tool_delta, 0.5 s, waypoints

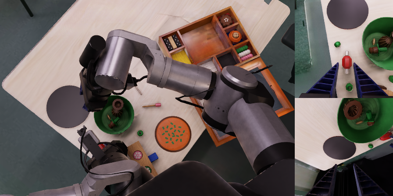R -178 991 269, -34 94 -5, 24 3 -97, 39. L -137 1062 141, -36 81 46, 77 -2 64, 35. Camera 1105, 0 96 27, 100 0 0

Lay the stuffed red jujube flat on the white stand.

R486547484506517424500 L525449486499501499499
